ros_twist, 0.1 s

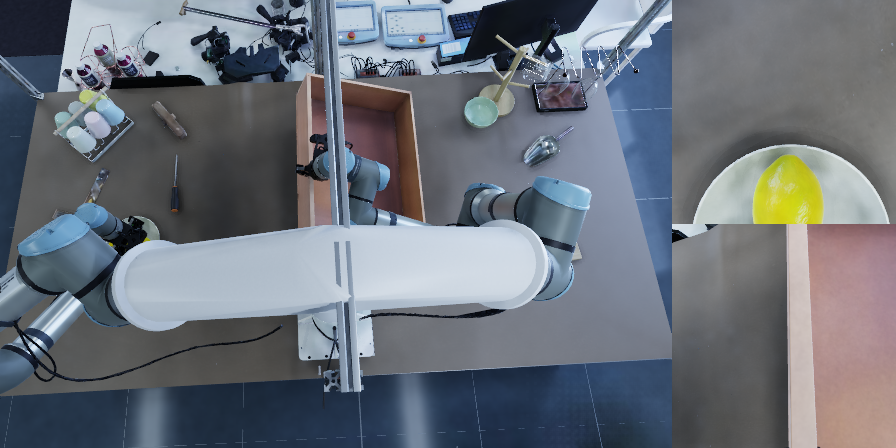R 449 53 270, 31 31 -90, -3 -94 -34, 16. L 294 688 103, 0 0 -100, -86 51 0, 87. Camera -170 -5 1633, 31 -1 -95, -6 -100 0

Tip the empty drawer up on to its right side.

right_twist: {linear: {x: -0.001, y: -0.038, z: 0.046}, angular: {x: 0.13, y: -0.01, z: 0.01}}
right_gripper: {position: 0.000}
left_twist: {linear: {x: 0.000, y: 0.000, z: 0.000}, angular: {x: 0.00, y: 0.00, z: 0.00}}
left_gripper: {position: 0.086}
